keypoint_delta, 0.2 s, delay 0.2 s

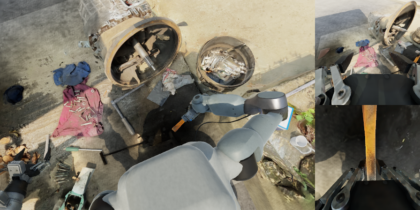R 208 1327 179, -9 99 -9, -70 0 71, 28. L -488 806 -22, -3 58 81, 100 3 1, 101. Camera 1343, 0 98 19, 100 0 0

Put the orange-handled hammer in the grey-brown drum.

R503467500480500521520501480 L507520489466503494549502504
